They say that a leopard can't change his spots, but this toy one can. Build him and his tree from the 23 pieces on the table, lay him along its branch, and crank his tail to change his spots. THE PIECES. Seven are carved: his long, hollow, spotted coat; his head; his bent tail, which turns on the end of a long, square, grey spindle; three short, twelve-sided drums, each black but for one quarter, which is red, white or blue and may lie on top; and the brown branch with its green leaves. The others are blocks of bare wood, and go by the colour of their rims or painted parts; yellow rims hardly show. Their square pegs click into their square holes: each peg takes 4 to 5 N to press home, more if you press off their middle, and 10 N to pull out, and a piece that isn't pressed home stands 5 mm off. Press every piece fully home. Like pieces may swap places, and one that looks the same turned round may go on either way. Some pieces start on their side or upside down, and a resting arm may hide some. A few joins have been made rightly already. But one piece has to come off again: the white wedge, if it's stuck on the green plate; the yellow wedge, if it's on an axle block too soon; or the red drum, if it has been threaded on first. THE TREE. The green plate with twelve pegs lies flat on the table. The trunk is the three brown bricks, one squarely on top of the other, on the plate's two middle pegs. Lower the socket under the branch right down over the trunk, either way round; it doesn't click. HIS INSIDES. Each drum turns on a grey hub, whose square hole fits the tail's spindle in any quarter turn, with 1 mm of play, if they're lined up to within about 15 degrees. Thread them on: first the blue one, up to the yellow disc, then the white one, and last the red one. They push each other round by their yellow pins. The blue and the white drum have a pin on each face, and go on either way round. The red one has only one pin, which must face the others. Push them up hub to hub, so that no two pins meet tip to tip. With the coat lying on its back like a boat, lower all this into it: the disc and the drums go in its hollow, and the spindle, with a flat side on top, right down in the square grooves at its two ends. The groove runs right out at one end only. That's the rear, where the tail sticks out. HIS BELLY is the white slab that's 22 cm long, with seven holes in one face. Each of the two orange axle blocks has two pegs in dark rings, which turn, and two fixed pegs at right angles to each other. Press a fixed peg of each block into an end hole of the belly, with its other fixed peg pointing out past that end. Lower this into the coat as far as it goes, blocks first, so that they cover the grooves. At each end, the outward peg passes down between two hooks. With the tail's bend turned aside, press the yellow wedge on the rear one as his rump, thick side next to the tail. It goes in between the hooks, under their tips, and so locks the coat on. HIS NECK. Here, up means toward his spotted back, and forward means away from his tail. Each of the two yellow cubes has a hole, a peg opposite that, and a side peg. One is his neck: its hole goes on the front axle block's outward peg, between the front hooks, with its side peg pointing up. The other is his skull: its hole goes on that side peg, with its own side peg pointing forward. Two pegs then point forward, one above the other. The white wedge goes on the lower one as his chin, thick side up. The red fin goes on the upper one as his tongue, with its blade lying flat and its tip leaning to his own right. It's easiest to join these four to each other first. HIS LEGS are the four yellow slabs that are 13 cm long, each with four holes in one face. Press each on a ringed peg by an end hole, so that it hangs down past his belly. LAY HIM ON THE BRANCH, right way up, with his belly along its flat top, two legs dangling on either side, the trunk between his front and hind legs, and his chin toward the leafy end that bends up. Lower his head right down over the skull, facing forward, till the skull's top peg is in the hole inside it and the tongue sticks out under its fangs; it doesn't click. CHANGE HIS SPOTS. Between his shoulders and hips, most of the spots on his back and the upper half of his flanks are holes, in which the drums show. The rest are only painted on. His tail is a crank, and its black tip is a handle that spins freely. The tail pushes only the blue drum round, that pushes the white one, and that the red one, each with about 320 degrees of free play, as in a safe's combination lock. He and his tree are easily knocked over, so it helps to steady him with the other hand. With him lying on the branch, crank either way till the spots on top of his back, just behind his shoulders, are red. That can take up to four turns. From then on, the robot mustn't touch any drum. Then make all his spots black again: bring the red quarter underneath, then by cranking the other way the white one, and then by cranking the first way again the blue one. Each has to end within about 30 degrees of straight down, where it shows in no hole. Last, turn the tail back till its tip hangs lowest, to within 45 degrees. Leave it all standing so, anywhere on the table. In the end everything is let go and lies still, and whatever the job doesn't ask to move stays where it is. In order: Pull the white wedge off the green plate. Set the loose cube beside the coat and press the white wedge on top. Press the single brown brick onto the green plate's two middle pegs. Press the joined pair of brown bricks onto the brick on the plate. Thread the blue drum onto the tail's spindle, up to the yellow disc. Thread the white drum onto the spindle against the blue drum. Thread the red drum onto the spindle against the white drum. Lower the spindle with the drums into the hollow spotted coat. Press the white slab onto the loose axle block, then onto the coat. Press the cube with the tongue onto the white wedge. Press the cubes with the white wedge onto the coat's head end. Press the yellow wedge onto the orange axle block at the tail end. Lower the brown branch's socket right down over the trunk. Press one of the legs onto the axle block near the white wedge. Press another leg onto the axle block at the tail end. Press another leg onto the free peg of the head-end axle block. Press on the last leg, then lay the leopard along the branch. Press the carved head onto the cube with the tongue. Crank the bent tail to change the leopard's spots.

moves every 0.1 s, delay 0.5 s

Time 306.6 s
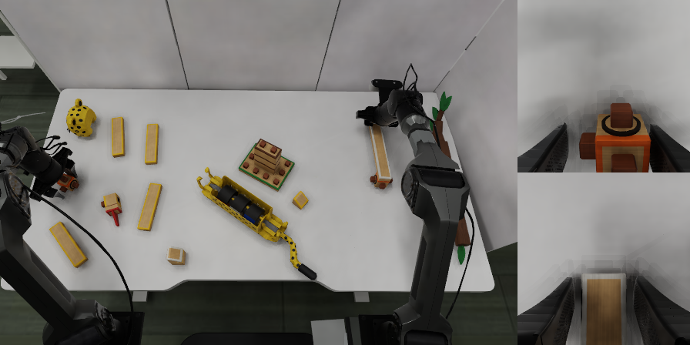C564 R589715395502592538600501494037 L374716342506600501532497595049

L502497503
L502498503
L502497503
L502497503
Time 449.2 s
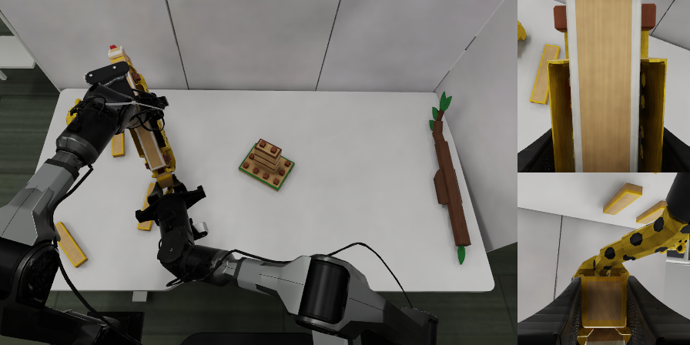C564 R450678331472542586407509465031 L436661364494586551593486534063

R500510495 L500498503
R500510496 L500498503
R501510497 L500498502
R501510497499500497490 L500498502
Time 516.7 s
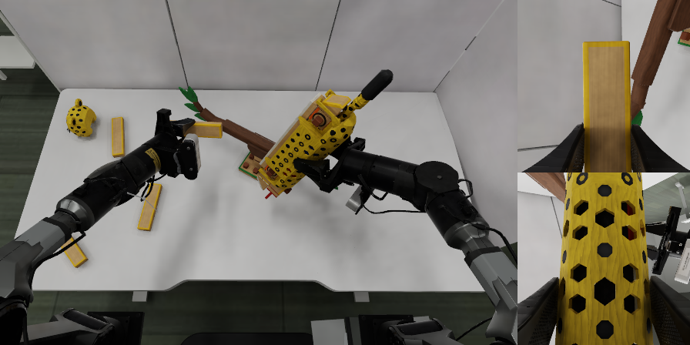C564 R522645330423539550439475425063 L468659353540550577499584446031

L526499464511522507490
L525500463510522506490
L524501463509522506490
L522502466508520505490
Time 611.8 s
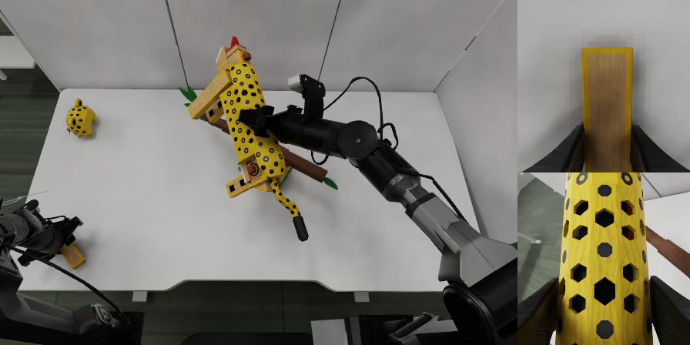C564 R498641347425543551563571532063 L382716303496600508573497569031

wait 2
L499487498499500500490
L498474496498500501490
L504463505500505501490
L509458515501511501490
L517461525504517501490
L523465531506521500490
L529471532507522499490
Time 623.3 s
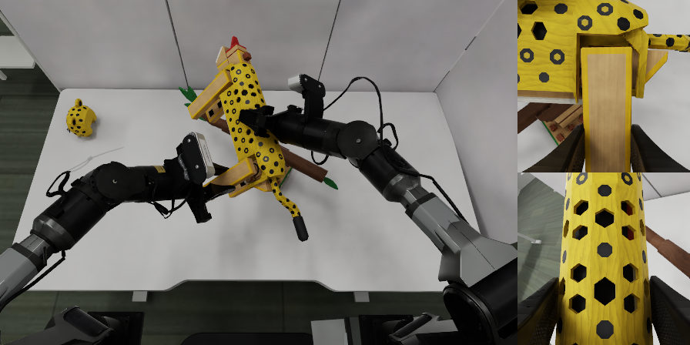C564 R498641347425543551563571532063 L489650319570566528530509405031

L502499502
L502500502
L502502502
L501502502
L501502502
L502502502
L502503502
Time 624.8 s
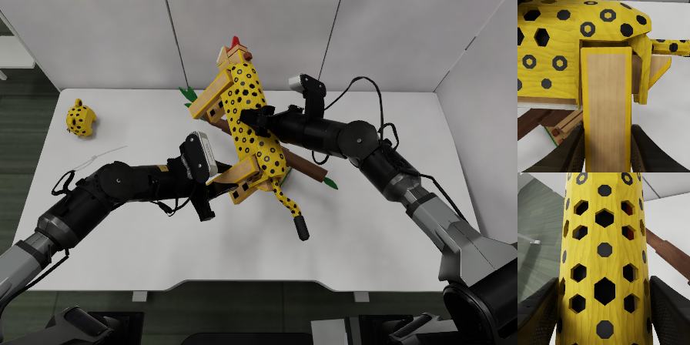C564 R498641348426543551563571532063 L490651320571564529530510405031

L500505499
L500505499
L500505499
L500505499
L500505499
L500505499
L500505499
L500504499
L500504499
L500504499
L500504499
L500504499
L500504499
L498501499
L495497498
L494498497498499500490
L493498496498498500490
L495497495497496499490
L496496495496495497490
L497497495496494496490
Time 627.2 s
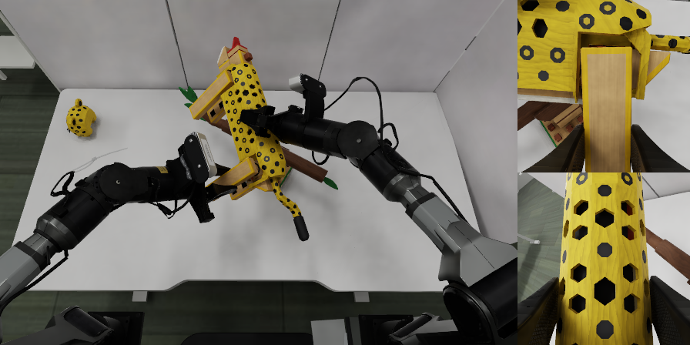C564 R498641348426544551563571532063 L490651319570565528532507405031

L499495499
L498494499
L498494499
L498494499
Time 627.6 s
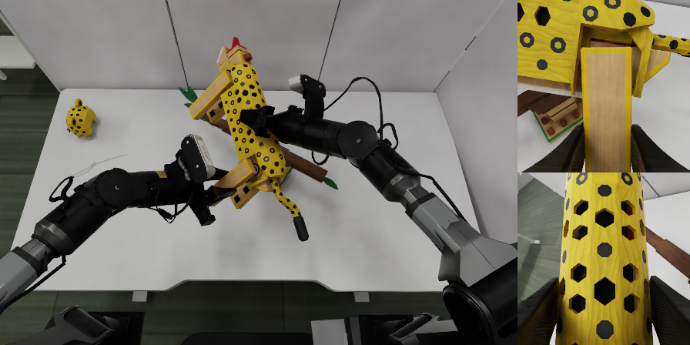C564 R498641347426543551563571532063 L489652318570565529538500407031

L498494499
L498494499
L499495500
L499495500
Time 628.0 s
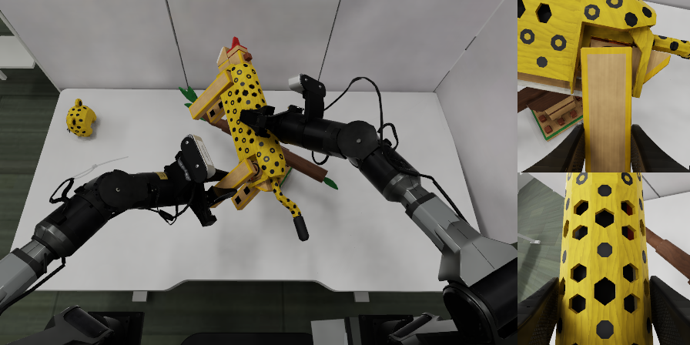C564 R498641347426543551563571532063 L489652317570565529539498408031

R501502500 L499496500
R501502500 L500496501
R501502500 L500496501
L500496501
L500496501
L500496501
L500496501
L500496501
L500497501
L500497501
L500497501
L500497501
L500497501
L500497501
L500497501
L500497501
R502501499501502502490 L500498501
R503500498502505504490 L500498501
R502501498502505503490 L500498501
R502501501502504502490
hold
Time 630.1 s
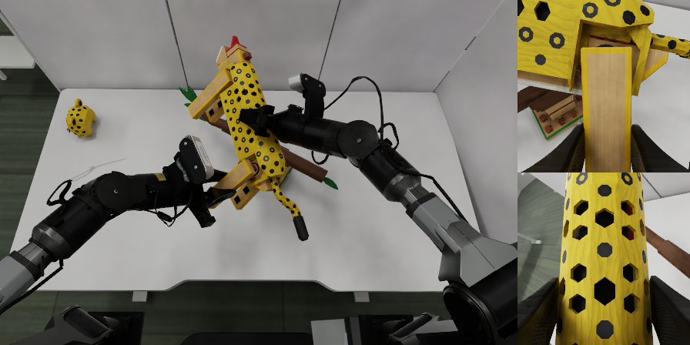C564 R498640347425543551563571532063 L489652317570565529540498408031

R499501500
hold
R499500500
hold
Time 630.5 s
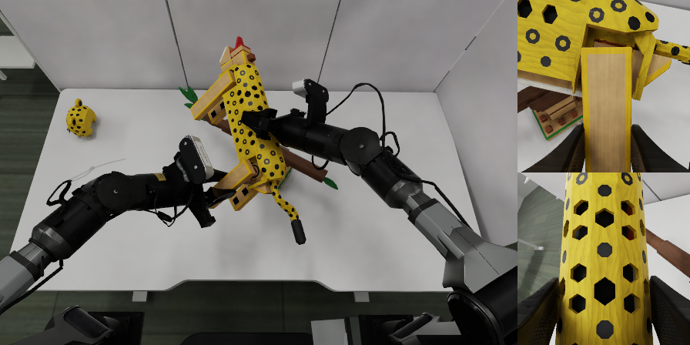C564 R499641347426541553562572531063 L489652317570565529540499408031

hold
hold
hold
hold
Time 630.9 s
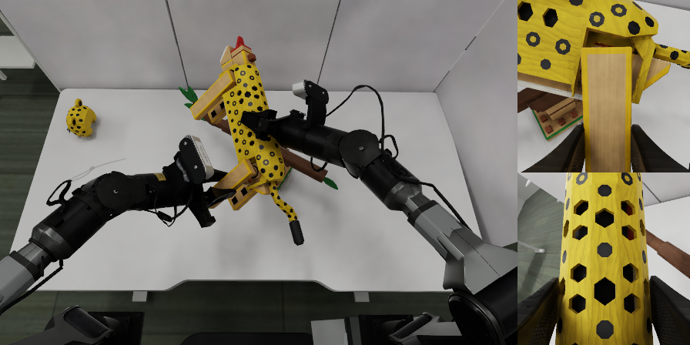C564 R498641346426539554561573531063 L489651317570565529540499408031

hold
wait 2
L501502500
L501503500
L501504501
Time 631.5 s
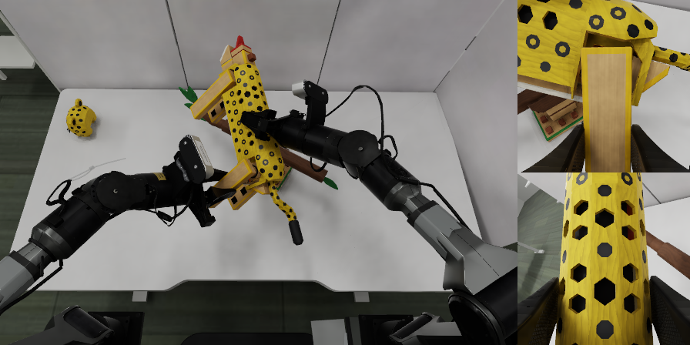C564 R498641347426539555562572531063 L489651317570565529540499408031

L500505501
L500505501
L499506501
L499506502
L499506501
L499506501
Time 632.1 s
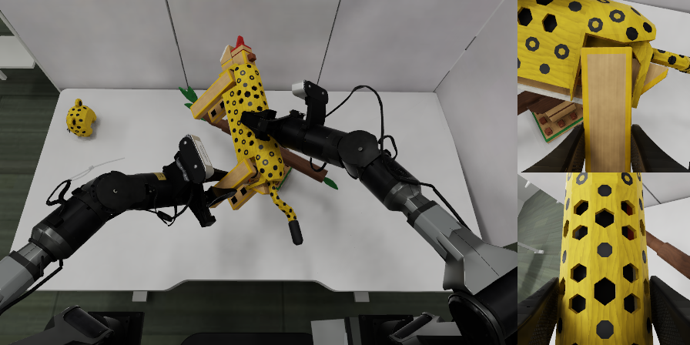C564 R498641347426539555562572531063 L489651317571564529539498408031

L499506501
L499506501
L499506501
L499506501
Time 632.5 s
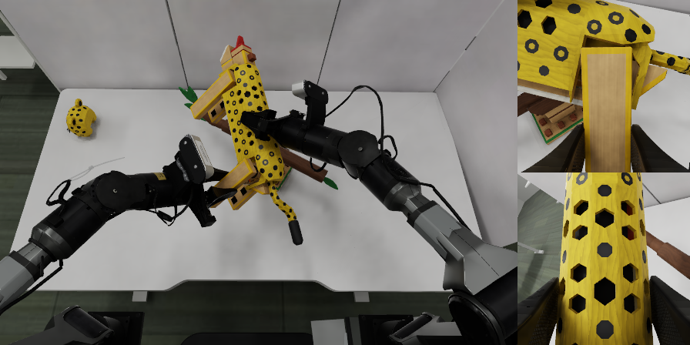C564 R498641347426539555562572531063 L489651317571564529539499408031

L499506501
L499506501
L500505500
L500504500
L500504500
L500504500
L500504500
L500504500
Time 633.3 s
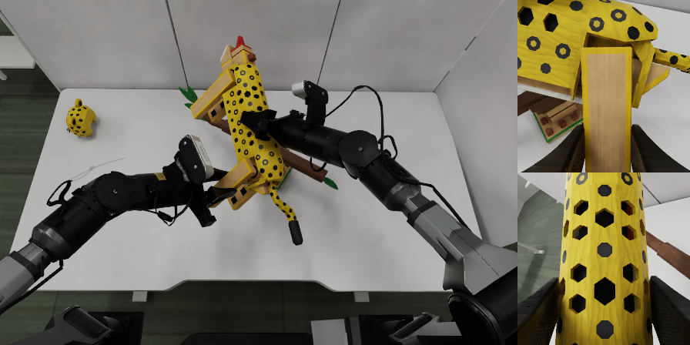C564 R498641347426539555562572531063 L489651317571564530540499408031

L500504500
L500504500
L500503500
L500503500
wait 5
L501501500
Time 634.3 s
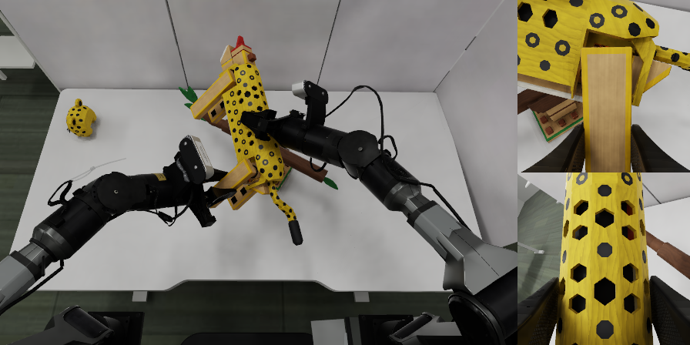C564 R498641347426539555562572531063 L489652317571564530540499408031

L501502500
L501502499
L502502499
L502503500
L502502500
L501502499
L501502499
L501502499
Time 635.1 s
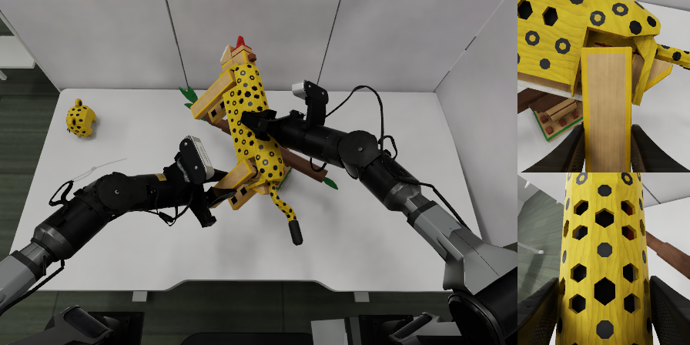C564 R498641347426539555562572531063 L489652317571564530540499408031

L501502499
L501502499
L501502499
L501502499
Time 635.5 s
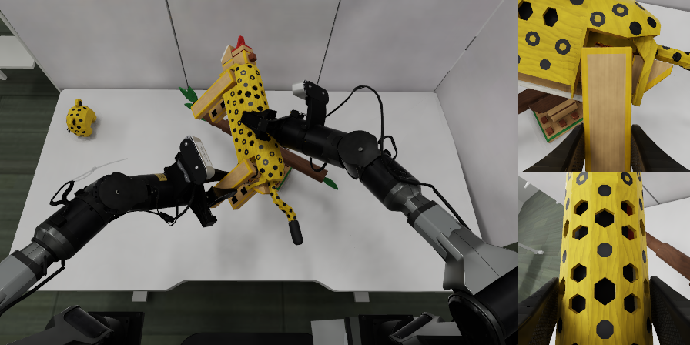C564 R499641347426539555562572531063 L489652318571564530540499408031

L501502499
L501502499
L501502499
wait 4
L500500498
L499499498
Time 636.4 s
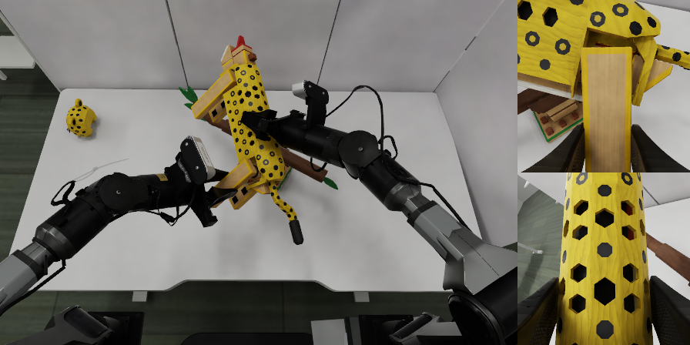C564 R499641347427539555562572531063 L489653318571564530540499408031

L500499498
L500499497
L500500497
L499500498
L499500500
R502499502 L500500501
R501499502
R501500502
R501500502
R502499502
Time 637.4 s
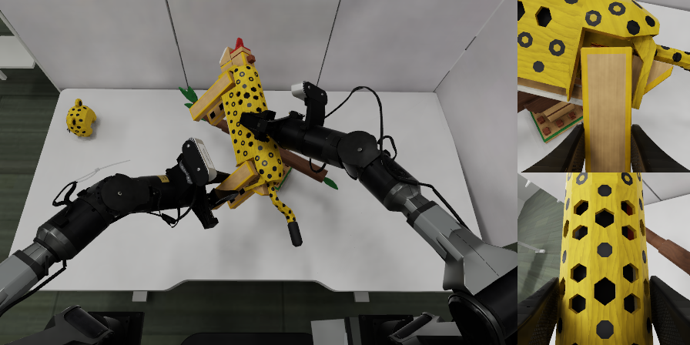C564 R498641346426540554561573530063 L490653317571564530540499408031

R501499502
R501499502
R501499502
R501499502
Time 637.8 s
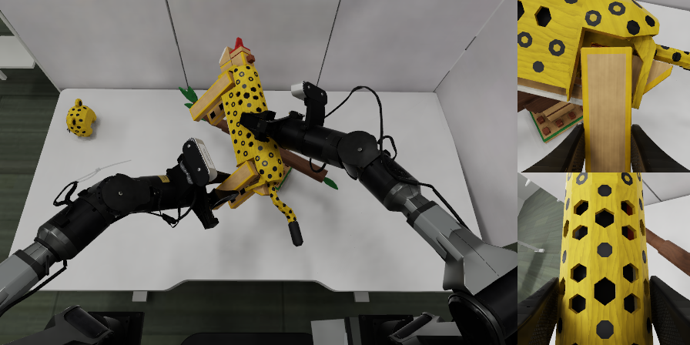C564 R498641346426540554561573531063 L490653317571564529540499408031

R498493499501500501490 L499503499499500501490
R495487496500499503490 L499508497498501502490
R495487496 L499508497
R494484494500500504490 L499510497498501502490
R493481493499500506490 L499513496497502503490
R492480493499500507490 L499515496497502503490
R492478493499500507490 L499516495496502503490
R492477492499499507490 L499517495496502503490
R491475491499499508490 L499519494495502504490
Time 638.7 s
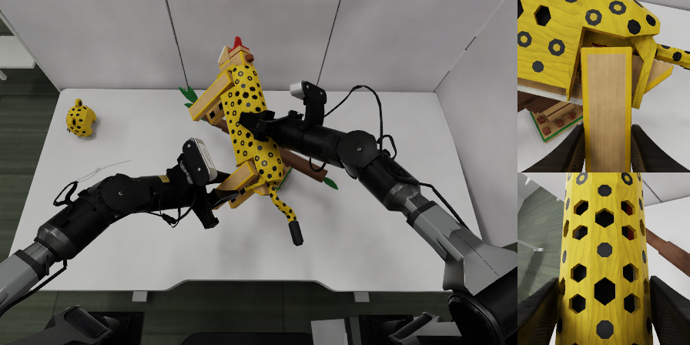C564 R498641346426540554562572532063 L490653317571564530540498408031

R491474491499499509490 L499520494495502504490
R490473490498499509490 L499521493494502504490
R489472489498499510490 L498522493494502504490
R490472489498499510490 L498521493495502504490
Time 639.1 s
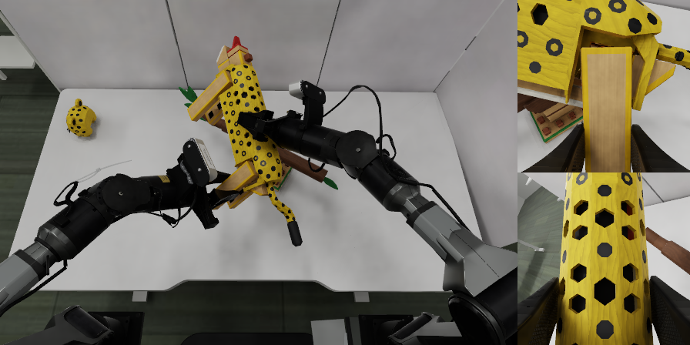C564 R497640346426540554562572532063 L490653317571564530539499408031

R490472489498499510490 L498520493495502504490
R490472489498499510490 L498520493495502504490
R490472489498499510490 L498520493494502504490
R490472489498499510490 L498519493495502504490
R490473489498499510490 L498519493495502504490
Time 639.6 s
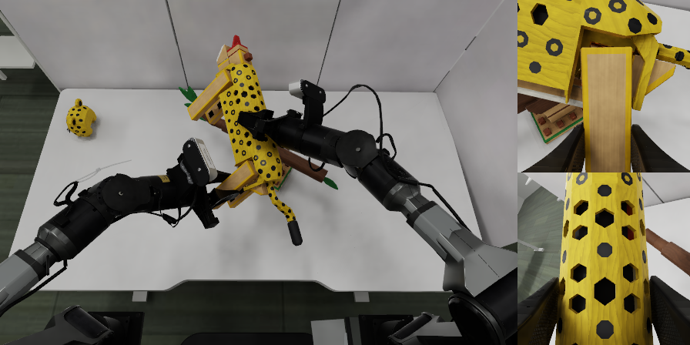C564 R497640346426540554562572532063 L490653317571564530540499408031

R491475490498499509490 L498519493495502504490
R491476491498500509490 L498520493495502504490
R491476491498500509490 L498520493495502504490
R494483494498500507490 L498515494496501503490
R497490496498500505490 L498511495497501502490
R497490496498500505490 L499511495497501502490
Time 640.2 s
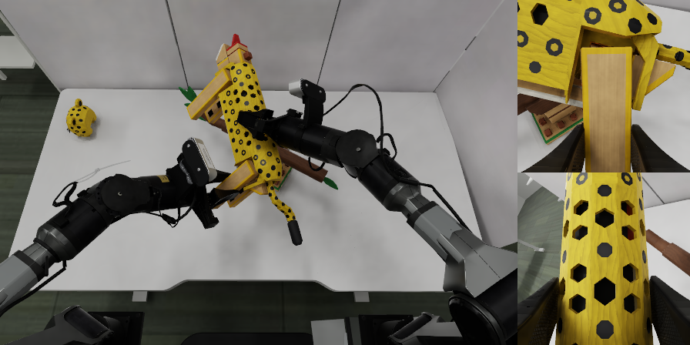C564 R497639346426539554562572533063 L490653317571564530540500408031

R499494498498501504490 L499510496497501502490
R500498499498501503490 L499509497497501502490
R501500500498501502490 L499508497497500501490
R502502500 L499507497
R503504501498501501490 L499505498
R504507502 L499503498498500500490
R505509503498502499490 L499502499
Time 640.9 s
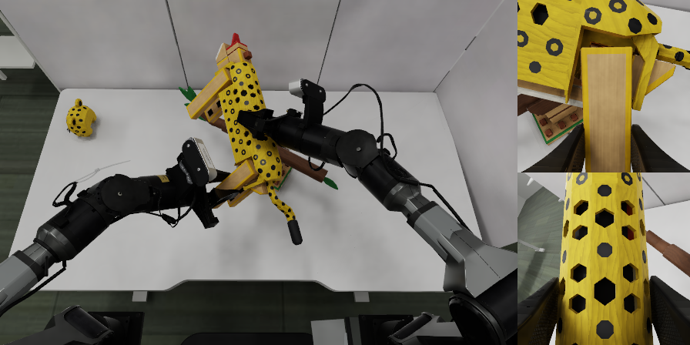C564 R497639346426539554561571533063 L490653317571564531540500408031

R506510503 L499501499
R505510503
R505510503
R505509503
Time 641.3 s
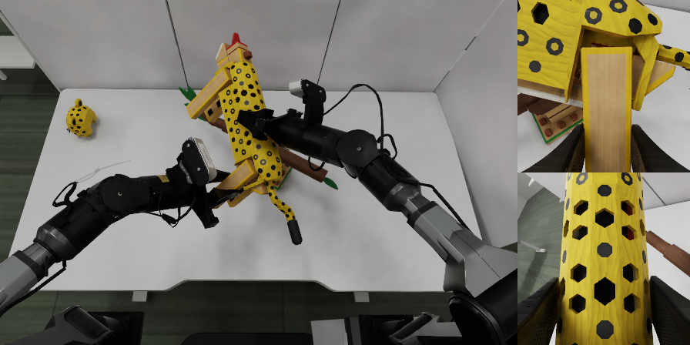C564 R497639346425538554561572533063 L490653317571564531540499408031

R505509503
R505509503
R505509503
R505509503
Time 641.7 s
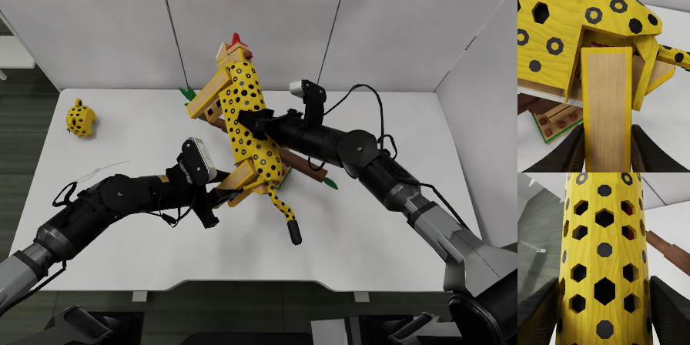C564 R497639346425538554561572533063 L490653317571564530540499408031

R505508503
R504507502
R503505502
R503504503
R503503503
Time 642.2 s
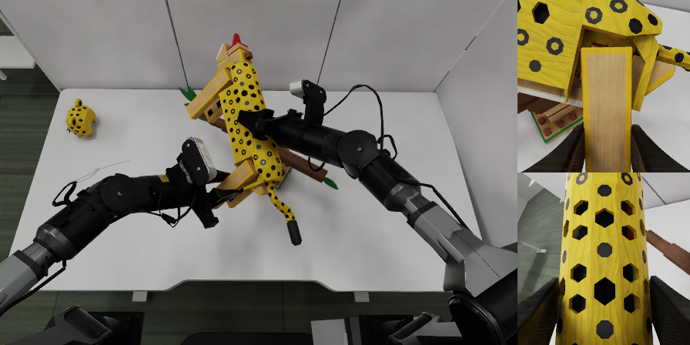C564 R497640346425538554561573532063 L490653317571564530540499408031

R503503503
R503503503 L500499500501500499531
R503503503 L500499500501500499531
R503503503 L500499500501500500525
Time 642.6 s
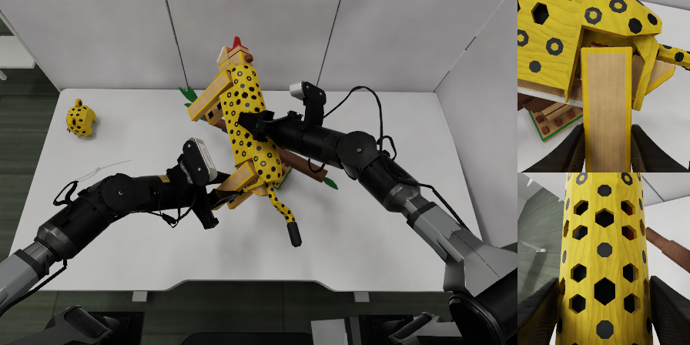C564 R497640346425539554561573532063 L490653317571565529539498408031

R503504503 L500500500501499500505
R503504503502499497490
R502503502502499497490
R502503502502499497490
R502503502502499497490 L488494496499499500500
R502503502502499497490 L477488490497500501500
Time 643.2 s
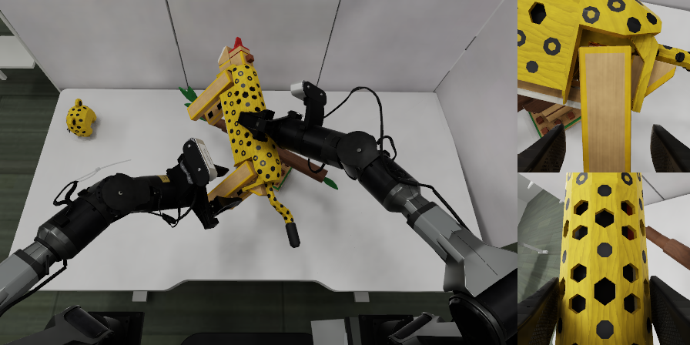C564 R497640346425539554560574530063 L490653317571564529539498408060

R501503502502499497490 L470490501497496501506
R502504502502499497490 L469494515497493501506
R502503502502499497490 L475495523499492501500
R501502502504497496490 L477497529500491500508
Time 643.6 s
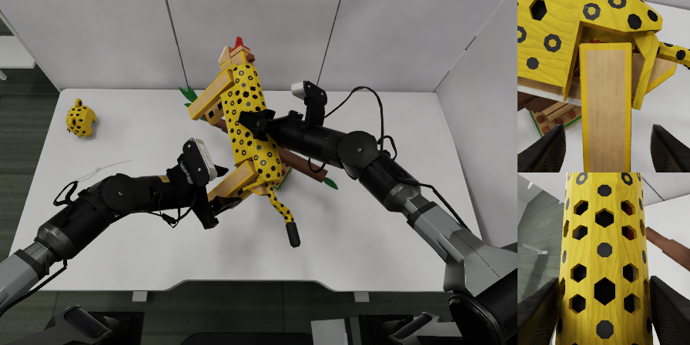C564 R497640346426539554560574529063 L490653317571565529539498408060

R501500503505495494490 L478501533500490500508
R501499504507494493490 L477504536500489500500
R500501503506495494490 L485501527501492500500
R501504504506493492490 L483501528502492500507
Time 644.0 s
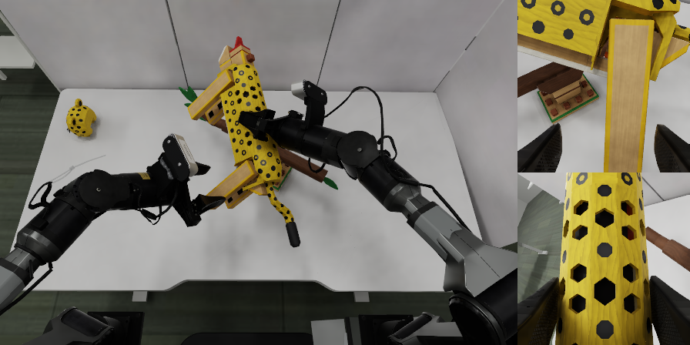C564 R497640346426539554560574529063 L481652318568567530545495411066

R501504505507492490490 L479501531502491500507
R501503506509490488490 L474503536501489500500
R501506505507492490490 L481500527502492499500
R503507506507492489490 L479501526502492499507
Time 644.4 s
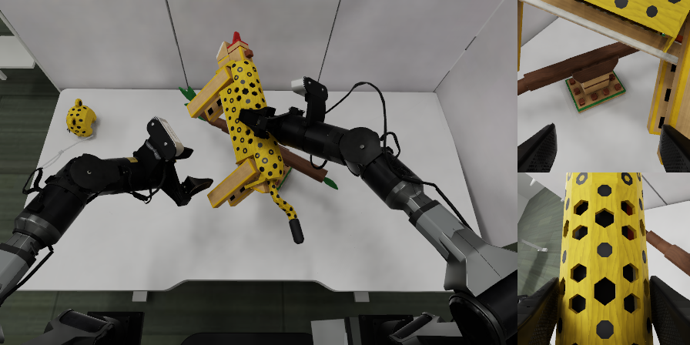C564 R497638346425538554560572534063 L473654328563569537555494417073

R504507507508491488490 L475502528502491500507
R505506508509490487490 L471504532502489500500
R504507506507493489490 L478501525502492500500
R505508506506493489490 L476502523502492500508
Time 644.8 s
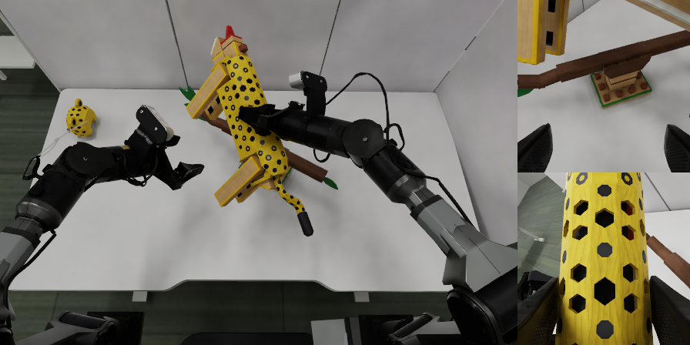C564 R497636347423539550562566543063 L466656337558569542563494423080

R506509507507492488490 L472502524502491500508
R508509508508491487490 L467504528502489500500
R507510507506494489490 L475502522502492500500
R507511508506494489490 L474502520502492500505
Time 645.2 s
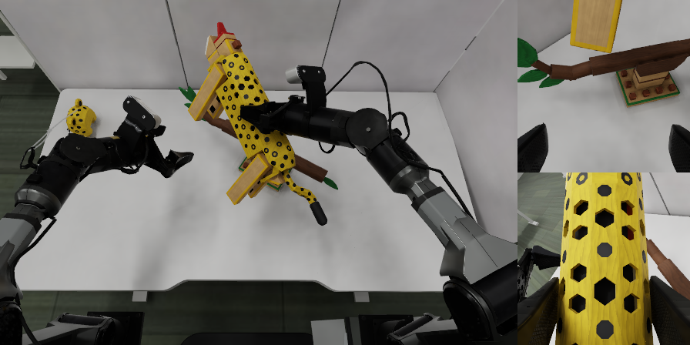C564 R498635348422542547563557553063 L459659345554570548571494429086

R507512508506493488490 L470503521502491500505
R507513509507491486490 L464505524502490501500
R506512508506493489490 L472502519502492501500
R509512509506494489490 L472503517502492501500
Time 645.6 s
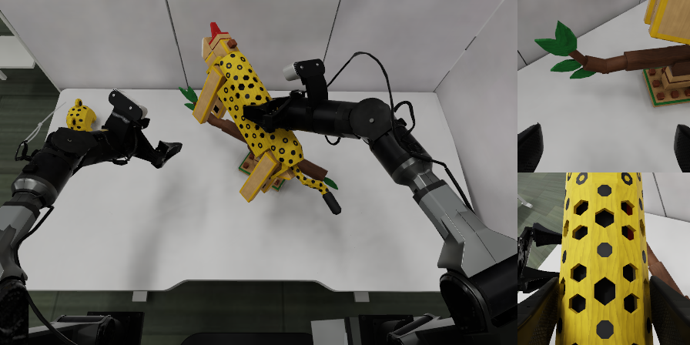C564 R500635349423547543563548561063 L450662352548570553577494437094

R512512510506494487490 L467504517502491500500
R514512511507493485490 L461506519501490501500
R511512509505494489490 L470502515502492501500
R512514509505494488490 L470502514502492501500
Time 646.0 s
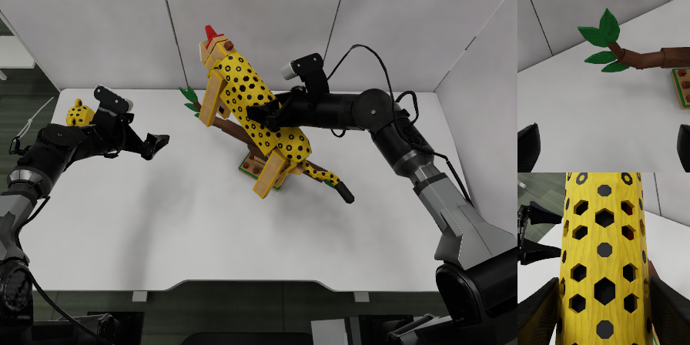C564 R501635350424552540562538568063 L440665358542571557583495445098

R513515510505494487490 L466504513502491501500
R515515511505493485490 L461507515501490501500
R513514510504495488490 L469503512502492501500
R509516510503495489490 L468503510502493501500
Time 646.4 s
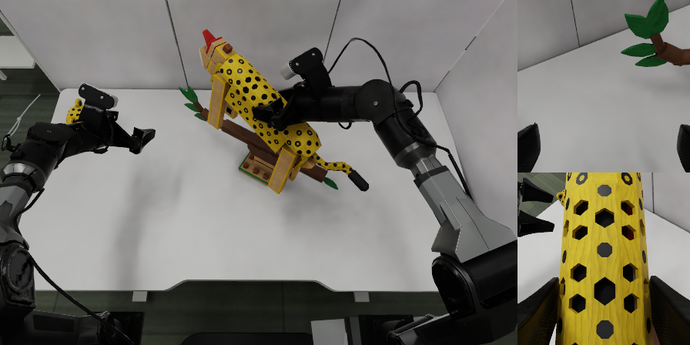C564 R504636351427558538561528574063 L430668363536571560588495453098

R505519510503495488490 L465504510502492501500
R503521511503494487490 L459507510501490501500
R502519509503495489490 L468504508501492501500
R500518507502495491490 L468504506501493501500
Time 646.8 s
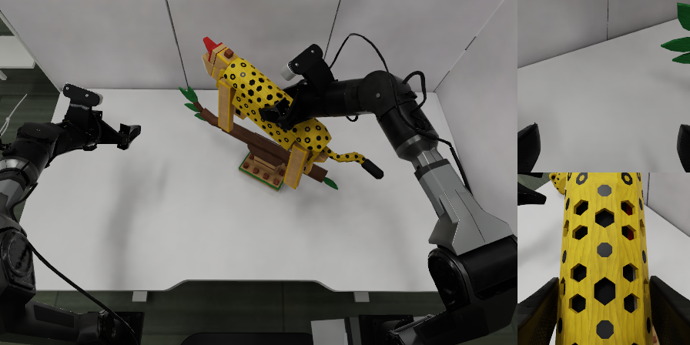C564 R508637352432564535558519579063 L420672366530572563592495462098

R498516505502495492490 L464504506501492501500
R497516506502495492490 L458507506501490502500
R498514505502496493490 L468504505501493502500
R499514506502497494490 L467504504502493502500
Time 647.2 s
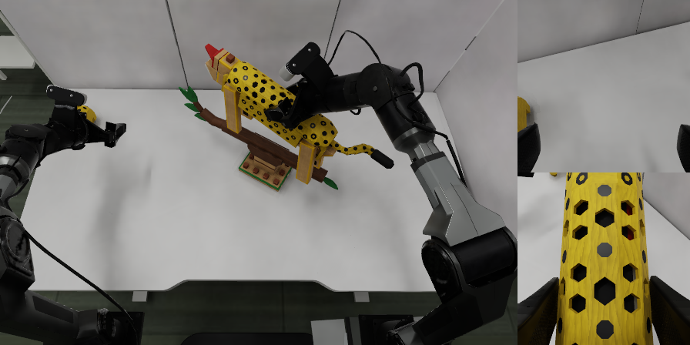C564 R510640354437570534557512582063 L409675368523573565595496470098

R499514505502497494490 L464506504502492501500
R498514506502497494490 L457508504501491501500
R499513505501497495490 L468505503501493501500
R499513505501497495490 L472507507501494502500
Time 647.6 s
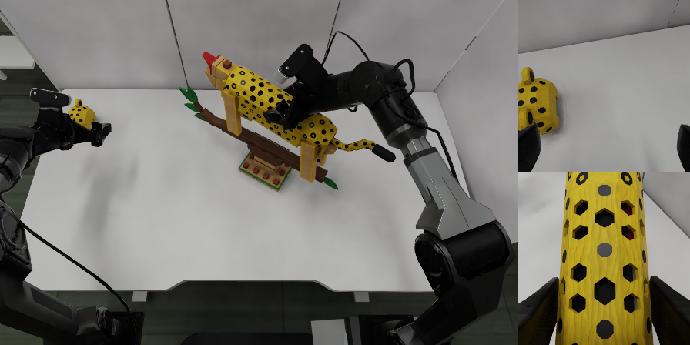C564 R509643355440573532554508584063 L398679370517574566598496479098

R500513505501497494490 L475508510501495502500
R499513505502497494490 L475509511502496501500
R500513505502497494490 L478508510502496501500
R500512505502497495490 L483503508502497501500
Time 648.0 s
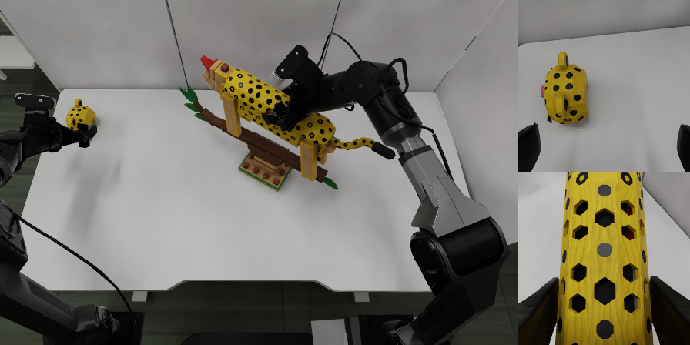C564 R509644356442575532553506585063 L387682370511574566599497487098

R500511505501498496490 L488501509
R501510505501498497490 L491500510
R501509504501498497490 L492501510
R501509504501498497490 L493501510
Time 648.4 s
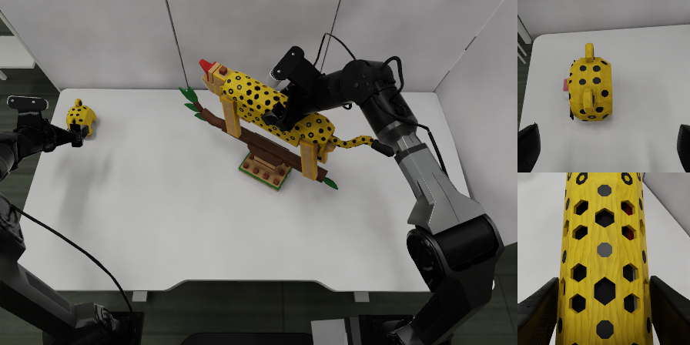C564 R508645356443576531552504585063 L380687372507575566600497492098

R501509504501498497490 L493500510
R501509504502498497490 L494500510
R501509504502499497490 L494500510
R501510504502499497490 L495498507
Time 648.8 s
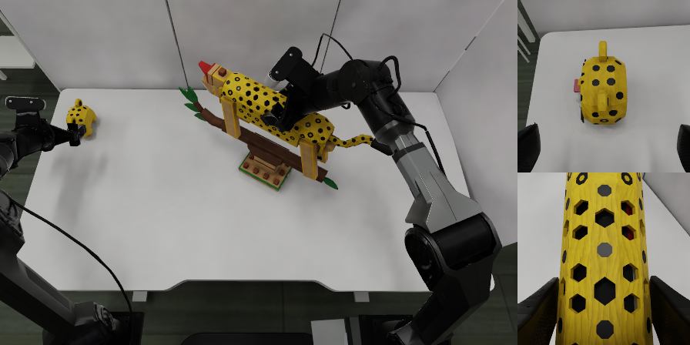C564 R508646356444577530551504586063 L377690374506574566600497494098

R501510504501499497490 L496496505
R501509505501499497490 L497495504
R501508505502499498490 L498495504
R501509505502499498490 L498495504
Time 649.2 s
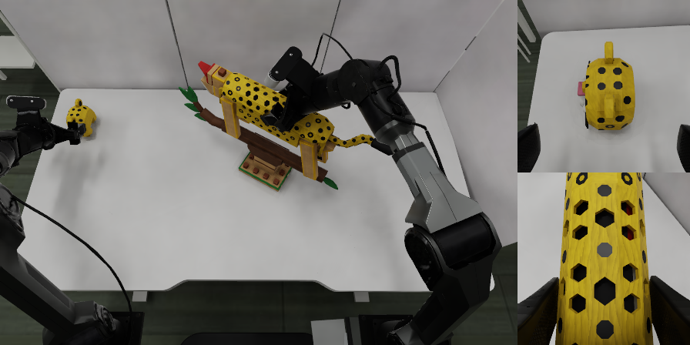C564 R508646356444577530551504586063 L376692376506574566600497494098

R501509505502499497490 L497495504
R501509505502499497490 L497495503
R501509505502499498490 L497494503
R501508505502499498490 L498494503
R501508505502499498490 L498495503
R501508505502499498490 L498494503
R501508505502499498490 L498494503
R501508505502499498490 L498495503
R501508505502499498490 L498494503
R501507504 L497494503
R501506504 L497495503
R501505503 L498494503
R501504502 L498494503
